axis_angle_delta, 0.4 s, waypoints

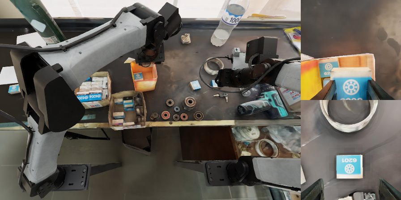R 354 -335 71, 46 -3 -89, -6 -100 0, 62. L 420 -9 123, 42 4 -91, 9 -100 0, 35. Camera 52 -2 548, 41 -3 -91, -2 -100 2

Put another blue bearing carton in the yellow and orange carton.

right position: 0.8 0.2 -3.6; rotation: 0.11 0.97 0.20 2.7; gripper: 6.2
left position: 0.2 0.2 -0.4; rotation: -0.27 0.08 0.96 0.5; gripper: 3.1
